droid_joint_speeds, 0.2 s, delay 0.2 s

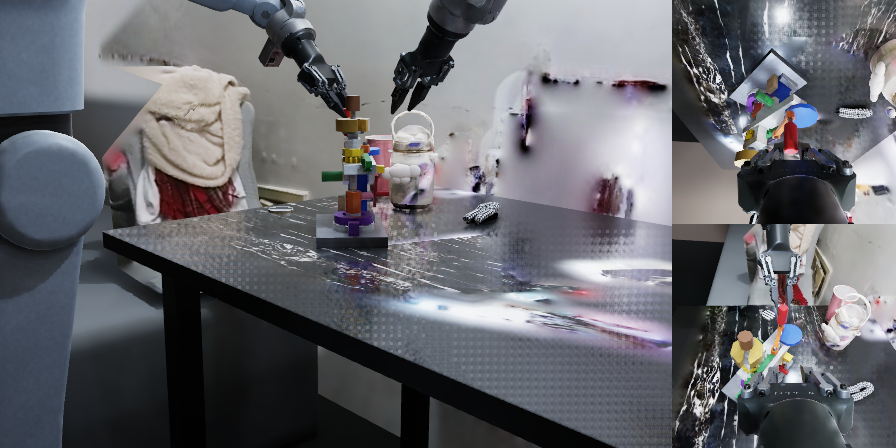R joints 13 46 -56 73 40 -16 -59, 589 -109 227, 13 67 -73, 99 -9 9, 33. L joints -23 -50 82 -70 115 -9 -49, 593 40 207, 7 -72 -69, 99 12 -2, 22. Camera -278 -1018 304, 61 76 -22, 78 -62 0

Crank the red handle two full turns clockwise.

[0.00, 0.00, 0.00, 0.00, 0.00, 0.00, 0.00, 0.66, 0.04, -0.02, 0.01, 0.03, 0.01, 0.03, 0.02, 1.00]
